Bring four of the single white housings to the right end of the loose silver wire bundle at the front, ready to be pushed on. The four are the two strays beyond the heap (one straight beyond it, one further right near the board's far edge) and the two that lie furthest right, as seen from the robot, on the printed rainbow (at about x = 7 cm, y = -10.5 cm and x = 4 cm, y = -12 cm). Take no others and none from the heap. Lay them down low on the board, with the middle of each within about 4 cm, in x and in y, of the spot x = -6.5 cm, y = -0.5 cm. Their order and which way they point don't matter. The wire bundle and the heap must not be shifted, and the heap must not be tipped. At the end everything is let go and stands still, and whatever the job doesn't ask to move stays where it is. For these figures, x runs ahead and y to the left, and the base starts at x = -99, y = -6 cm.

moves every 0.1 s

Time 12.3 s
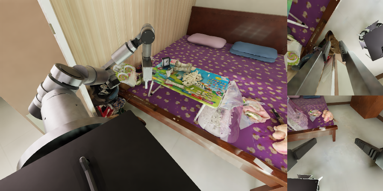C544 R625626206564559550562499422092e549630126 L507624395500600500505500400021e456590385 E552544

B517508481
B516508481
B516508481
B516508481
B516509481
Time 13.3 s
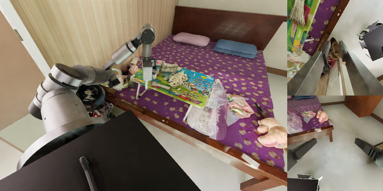C544 R624623208563559550563499422092e548627128 L505621397500600500505500400021e453587386 E552544

B516508481
B516509481
B516509481
B516509481
B516508481
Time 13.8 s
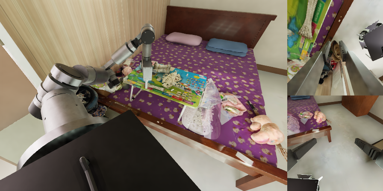C543 R626628206564559550562499422092e550632126 L508626395500600500505500400021e456592384 E552544

B516508481
B516508481
B517508481
B517508481
B517508481
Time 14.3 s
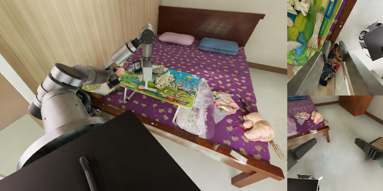C543 R628626208563559550563499422092e552631128 L509624397500600500505500400021e457590386 E552544

B517508481
B517508481
B517508481
B517507481
B517507481
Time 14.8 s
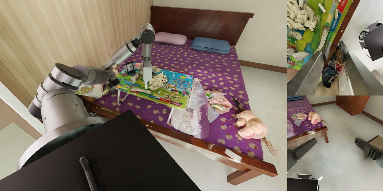C545 R624624207563559550563499422092e549629127 L504622395500600500506500400021e453588384 E552544

B516507481
B516507481
B516508481
B517508482
B517508481
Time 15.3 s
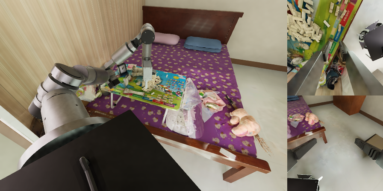C544 R624621214563559551563499423092e549626133 L503619401500600500506500400021e451585390 E552544

B517507481
B517507481
B517507481
B517507481
B517508481
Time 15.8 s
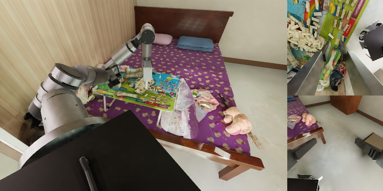C545 R630624207563559551564499423092e556629125 L508623393500600500507500400021e457588381 E552544

B517508481
B517508481
B517507481
B517507481
B517507481
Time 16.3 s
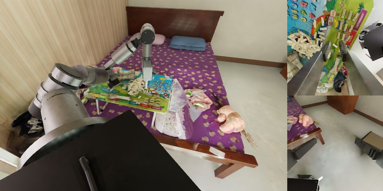C544 R624626208563559551563499423092e549630127 L503624395500600500506500400021e452590384 E552544

B517508481
B517508481
B517508481
B517507481
B517507481
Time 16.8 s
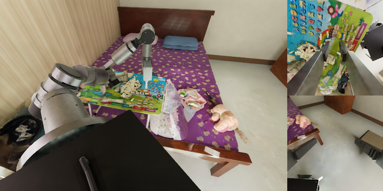C544 R622625206564559550562499422092e546629126 L505623395500600500504500400021e453589385 E552544

B516507481
B516508482
B512506487
B508504492
hold
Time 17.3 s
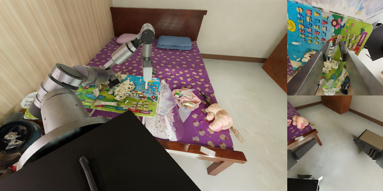C544 R627623207563559550563499422092e552627127 L508621396500600500505500400021e456587385 E552544

hold
hold
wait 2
L496510502500499500500e491504499
L485531507500496500500e472511496
L476545510500495500500e458514493
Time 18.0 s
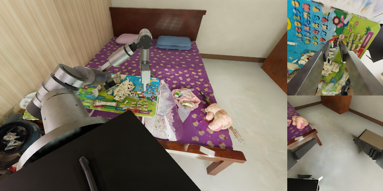C544 R627623207563559550563499422092e552627127 L504629398501600500508500400021e450589384 E552544

L478537509500496501500e465509494
L488516504e484503497
L497503501
hold
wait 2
L499505500
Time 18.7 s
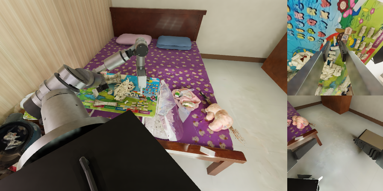C544 R627623207563559550563499422092e552627127 L500636399500600500511500401021e442591383 E552544

L499511501500501499500
L498508500
L499507500
L500509500
L500508500
